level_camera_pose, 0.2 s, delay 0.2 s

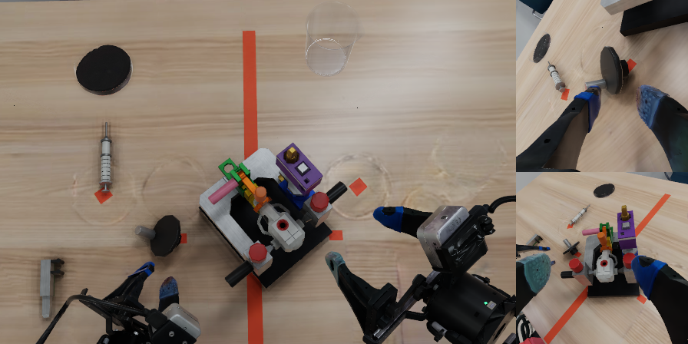R 99 585 120, -70 37 61, 71 27 65, 69. L -125 760 106, 23 41 88, 64 62 -45, 29. Camera 816, 0 95 30, 100 0 0
R525646280430537561571527565069 L469690277523541588564562455029

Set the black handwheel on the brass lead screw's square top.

R525646280430537561571527565070 L470691278523542588564562454028
